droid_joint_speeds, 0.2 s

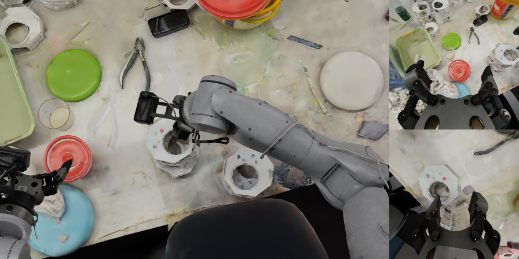R joints -34 -76 30 -87 -42 -9 85, 417 36 147, 11 30 -95, 93 -37 0, 69. L joints 108 -80 -123 -134 51 -31 -60, 362 342 250, 81 -22 -54, -28 -96 -3, 121. Camera 190 33 1286, 17 -3 -99, -15 -99 0

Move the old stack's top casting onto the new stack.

[0.06, 0.01, -0.07, 0.02, 0.07, 0.03, -0.05, 0.42, 0.00, 0.00, 0.00, 0.00, 0.00, 0.00, 0.00, 0.00]
